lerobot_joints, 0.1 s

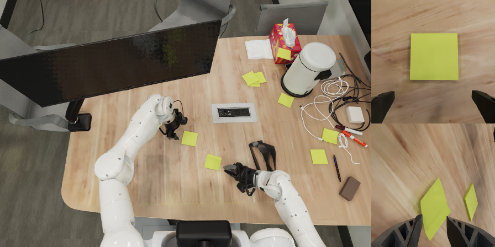R joints -114 -41 90 -111 -44 -40 29, 337 -165 54, 38 71 -59, 44 42 79, 24. L joints 21 -70 -16 -52 1 15 -78, 521 68 80, -7 -32 -95, -98 22 0, 79. Camera 67 49 1164, 42 -1 -91, 0 -100 1
{"right_j1.pos": -113.6, "right_j2.pos": -41.0, "right_j3.pos": 89.5, "right_j4.pos": -110.9, "right_j5.pos": -44.2, "right_j6.pos": -40.4, "right_j7.pos": 28.7, "right_grip.pos": 30, "left_j1.pos": 20.9, "left_j2.pos": -69.7, "left_j3.pos": -16.2, "left_j4.pos": -52.2, "left_j5.pos": 0.6, "left_j6.pos": 14.6, "left_j7.pos": -78.2, "left_grip.pos": 99}

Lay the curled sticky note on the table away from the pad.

{"right_j1.pos": -120.2, "right_j2.pos": -34.8, "right_j3.pos": 95.5, "right_j4.pos": -115.3, "right_j5.pos": -38.5, "right_j6.pos": -39.2, "right_j7.pos": 28.4, "right_grip.pos": 30, "left_j1.pos": 20.9, "left_j2.pos": -69.7, "left_j3.pos": -16.2, "left_j4.pos": -52.2, "left_j5.pos": 0.6, "left_j6.pos": 14.6, "left_j7.pos": -78.2, "left_grip.pos": 100}
